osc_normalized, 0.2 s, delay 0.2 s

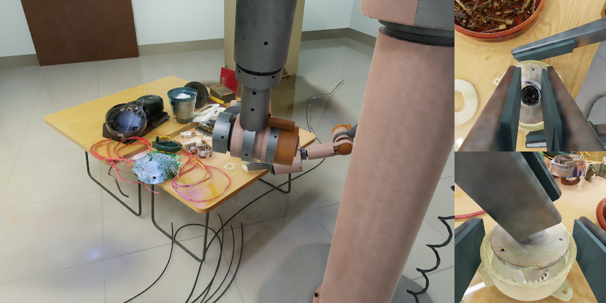R 419 -46 29, 78 56 -27, 58 -81 0, 52. L 423 -41 54, 24 -53 -81, -91 -42 0, 12. Camera -161 687 653, 58 -62 -53, -73 -69 0

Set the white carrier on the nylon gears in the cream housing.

[0.000, 0.000, 0.000, 0.000, 0.000, 0.000, -0.20, -0.002, 0.004, -0.013, 0.000, 0.000, 0.000, 0.82]
